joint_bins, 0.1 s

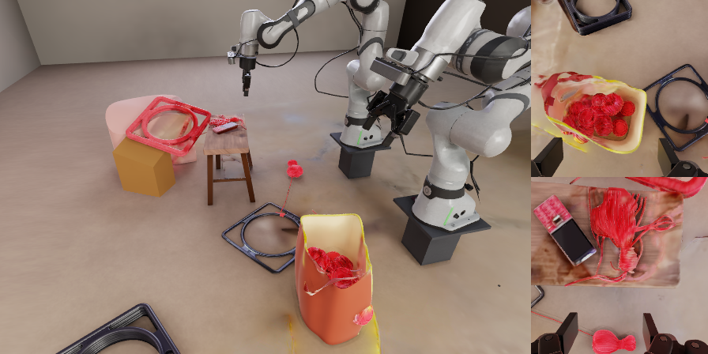R joints -1 -2 -14 -124 1 129 -10, 540 -451 460, 11 -1 -99, -11 -99 0, 65. L joints 6 -63 7 -161 1 125 7, 346 374 582, 46 -2 -89, 4 -100 4, 88. Camera 792 1033 935, -19 -82 -54, -97 23 0

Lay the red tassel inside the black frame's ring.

127 140 128 140 129 122 128 174 128 128 128 128 128 128 128 255
